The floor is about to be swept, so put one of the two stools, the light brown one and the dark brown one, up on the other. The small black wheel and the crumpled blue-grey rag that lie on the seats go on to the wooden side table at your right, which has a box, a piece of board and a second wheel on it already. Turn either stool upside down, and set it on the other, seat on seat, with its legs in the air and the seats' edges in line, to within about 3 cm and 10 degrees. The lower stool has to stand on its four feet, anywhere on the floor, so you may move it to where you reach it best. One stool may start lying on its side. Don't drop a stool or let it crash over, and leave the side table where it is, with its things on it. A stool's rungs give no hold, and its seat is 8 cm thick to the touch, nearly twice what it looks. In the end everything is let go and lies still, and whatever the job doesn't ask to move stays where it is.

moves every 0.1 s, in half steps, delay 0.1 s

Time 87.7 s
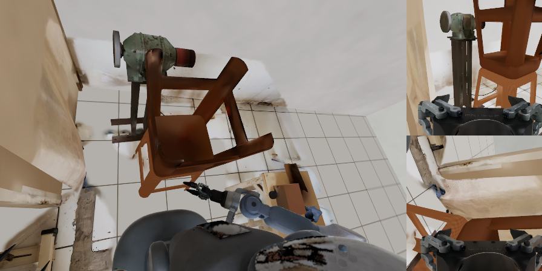C559 R550712286414542530461409514104e689644225 L437695232542526587590500457104e471624130

hold
hold
hold
hold
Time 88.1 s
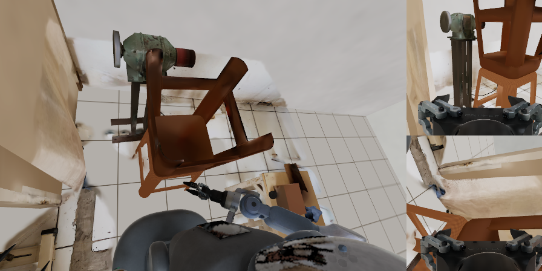C559 R550712286414542530461409514104e689644225 L437695232542526587590500457104e471624130

hold
hold
hold
hold
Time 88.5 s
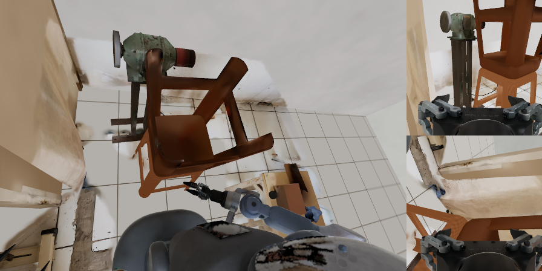C559 R550712286414542530461409514104e689644225 L437695232542526587590500457104e471624130

done
